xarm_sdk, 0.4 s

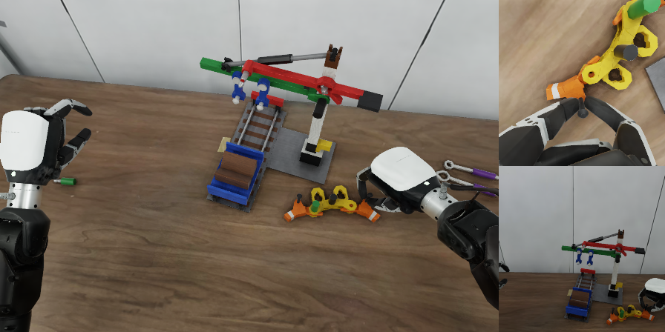R 507 -244 30, 2 9 -100, 69 72 8, 4, tips -6 144 174, -3 168 169, -12 129 110, -34 125 105, -51 127 109. L 532 299 172, 67 -45 -59, 62 -9 78, 23, tips 52 134 169, 48 179 163, 41 132 105, 62 128 97, 78 128 96. Camera 170 -50 759, 46 6 -88, 12 -99 -1
right.set_servo_cartesian([506.6, -244.0, 29.6, 175.6, -2.9, 136.1])
right.set_gripper_position(37)
right.move_thumb(-5.9, 143.9, 173.7)
right.move_index(-3.5, 167.7, 168.6)
right.move_middle(-12.2, 129.0, 110.3)
right.move_ring(-34.1, 125.1, 105.0)
right.move_little(-50.8, 126.9, 108.9)
left.set_servo_cartesian([531.6, 299.3, 171.7, 127.1, 12.8, 65.8])
left.set_gripper_position(193)
left.move_thumb(52.2, 134.0, 169.2)
left.move_index(47.9, 178.6, 162.8)
left.move_middle(40.7, 131.8, 105.3)
left.move_ring(62.2, 128.3, 97.1)
left.move_little(77.8, 127.9, 95.8)

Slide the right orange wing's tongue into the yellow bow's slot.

right.set_servo_cartesian([508.1, -243.8, 30.0, 175.5, -2.9, 136.2])
right.set_gripper_position(0)
right.move_thumb(-6.0, 143.5, 173.9)
left.set_servo_cartesian([531.7, 299.5, 171.7, 127.1, 12.8, 65.8])
left.set_gripper_position(229)
left.move_thumb(52.2, 134.2, 169.2)
left.move_index(47.6, 177.8, 162.7)
